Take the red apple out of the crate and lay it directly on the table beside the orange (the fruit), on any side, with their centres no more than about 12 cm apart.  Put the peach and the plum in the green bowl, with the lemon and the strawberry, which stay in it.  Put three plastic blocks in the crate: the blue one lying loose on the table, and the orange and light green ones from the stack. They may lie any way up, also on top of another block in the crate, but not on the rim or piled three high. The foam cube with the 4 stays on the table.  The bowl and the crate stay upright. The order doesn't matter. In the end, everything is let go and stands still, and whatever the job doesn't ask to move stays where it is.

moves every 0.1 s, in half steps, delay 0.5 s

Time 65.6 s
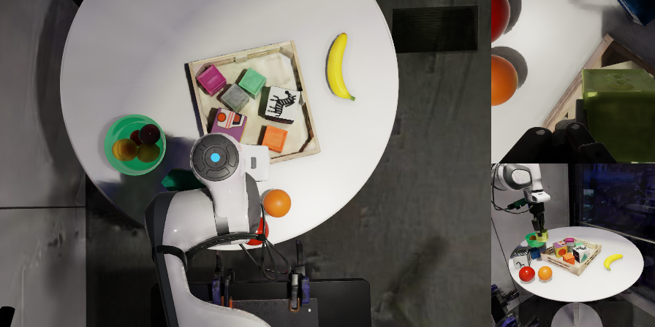C585 R485753274500600503428498569049e500642162

R567524675496490502490
R563532669496490502490
R549542648496490504490
R533548632498492504490
R512550597499492506490
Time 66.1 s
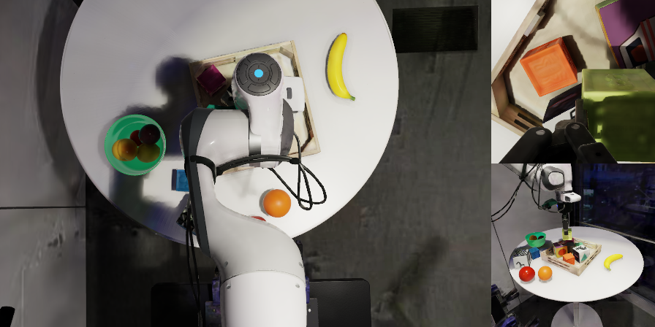C585 R502756304501600502425500566049e501653189

R498546570499492506490
R486532545499494506490
R478518528501496506490
R477496518501496506490
R477480512501496506490
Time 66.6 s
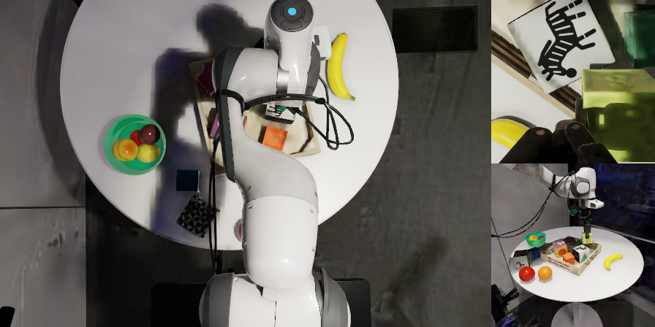C585 R517767330503600500423502564049e505673212

R477472510503496506490
R476470506503498506490
R476470504501498506490
R476472504501498506490
R476472504501498506490
